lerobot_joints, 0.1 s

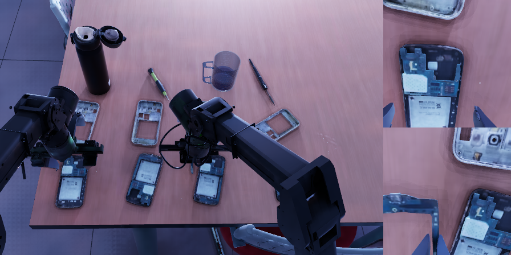R joints 29 123 100 -57 1 32, 395 -88 46, 12 6 -99, -4 -100 -7, 5. L joints -15 121 99 -66 0 -10, 397 201 49, 1 -3 -100, -7 -100 2, 69. Camera 1 4 868, 51 -10 -86, -10 -99 6
{"right_j1.pos": 28.6, "right_j2.pos": 122.9, "right_j3.pos": 99.9, "right_j4.pos": -57.3, "right_j5.pos": 1.0, "right_j6.pos": 31.6, "right_grip.pos": 6, "left_j1.pos": -14.6, "left_j2.pos": 120.5, "left_j3.pos": 99.2, "left_j4.pos": -65.9, "left_j5.pos": 0.1, "left_j6.pos": -9.8, "left_grip.pos": 78}

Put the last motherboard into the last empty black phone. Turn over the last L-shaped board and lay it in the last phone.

{"right_j1.pos": 29.1, "right_j2.pos": 116.4, "right_j3.pos": 89.5, "right_j4.pos": -45.5, "right_j5.pos": 0.6, "right_j6.pos": 25.4, "right_grip.pos": 0, "left_j1.pos": -13.2, "left_j2.pos": 116.3, "left_j3.pos": 94.8, "left_j4.pos": -62.5, "left_j5.pos": 6.9, "left_j6.pos": -15.6, "left_grip.pos": 78}
